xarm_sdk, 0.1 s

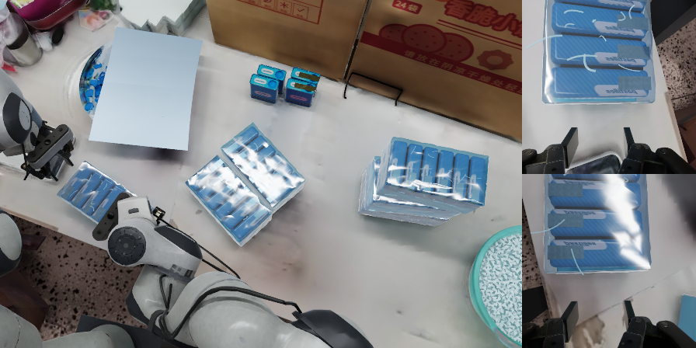R 316 263 98, 21 18 -96, 92 -37 13, 53. L 428 542 87, -29 -17 -94, -91 36 22, 53. Camera 199 -55 1237, 27 6 -96, 21 -98 0
right.set_servo_cartesian([316.5, 263.5, 98.1, 172.1, -13.8, 70.3])
right.set_gripper_position(513)
left.set_servo_cartesian([427.6, 542.0, 86.7, 166.8, -15.0, -107.9])
left.set_gripper_position(509)

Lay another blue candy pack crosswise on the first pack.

right.set_servo_cartesian([325.8, 285.9, 54.5, 172.1, -14.9, 70.5])
right.set_gripper_position(512)
left.set_servo_cartesian([420.2, 524.2, 52.5, 167.6, -14.7, -108.1])
left.set_gripper_position(512)
